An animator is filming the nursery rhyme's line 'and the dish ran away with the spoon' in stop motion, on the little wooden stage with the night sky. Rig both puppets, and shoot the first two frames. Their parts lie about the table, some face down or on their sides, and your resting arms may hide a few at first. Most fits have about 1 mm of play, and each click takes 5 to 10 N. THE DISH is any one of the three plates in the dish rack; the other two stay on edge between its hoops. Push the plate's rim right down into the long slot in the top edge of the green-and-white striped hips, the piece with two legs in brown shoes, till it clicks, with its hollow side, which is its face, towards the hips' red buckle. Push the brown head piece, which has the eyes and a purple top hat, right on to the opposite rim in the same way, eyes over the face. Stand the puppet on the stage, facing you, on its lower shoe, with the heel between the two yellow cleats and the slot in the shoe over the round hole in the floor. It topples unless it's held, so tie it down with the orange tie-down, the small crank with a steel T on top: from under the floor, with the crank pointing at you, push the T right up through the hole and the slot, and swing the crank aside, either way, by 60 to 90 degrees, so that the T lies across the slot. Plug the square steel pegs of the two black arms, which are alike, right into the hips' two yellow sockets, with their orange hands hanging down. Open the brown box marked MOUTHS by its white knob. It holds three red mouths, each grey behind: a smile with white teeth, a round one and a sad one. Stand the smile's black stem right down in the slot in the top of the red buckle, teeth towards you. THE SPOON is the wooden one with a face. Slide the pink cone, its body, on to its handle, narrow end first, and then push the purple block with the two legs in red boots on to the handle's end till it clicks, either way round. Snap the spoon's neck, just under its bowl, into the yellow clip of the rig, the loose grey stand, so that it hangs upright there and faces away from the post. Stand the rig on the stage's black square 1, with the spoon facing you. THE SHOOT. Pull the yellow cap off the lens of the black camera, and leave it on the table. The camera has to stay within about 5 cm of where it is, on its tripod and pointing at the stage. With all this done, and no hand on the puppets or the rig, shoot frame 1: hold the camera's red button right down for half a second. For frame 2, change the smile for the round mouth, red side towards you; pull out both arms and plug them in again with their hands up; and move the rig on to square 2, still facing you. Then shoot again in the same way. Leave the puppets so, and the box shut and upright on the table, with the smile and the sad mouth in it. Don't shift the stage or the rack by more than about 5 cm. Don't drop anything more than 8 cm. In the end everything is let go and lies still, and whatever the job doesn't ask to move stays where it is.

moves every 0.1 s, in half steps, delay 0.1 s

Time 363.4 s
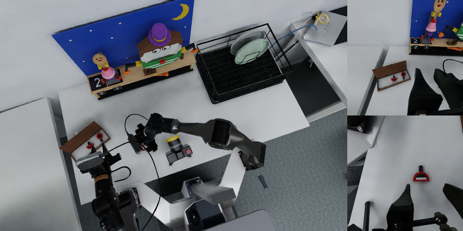C573 R460758290471594481443500582068 L426704279466545582593502538032

R489530494
R490524499
R492520499
R494512498
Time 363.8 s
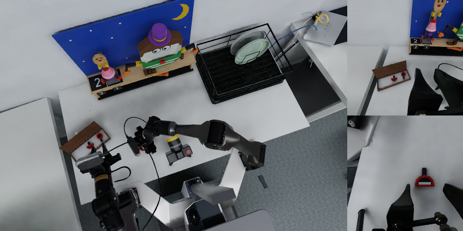C573 R459764289472594481443500582068 L426704279466545582593502538032

R494510498
R494512498
R494514498
R497514497
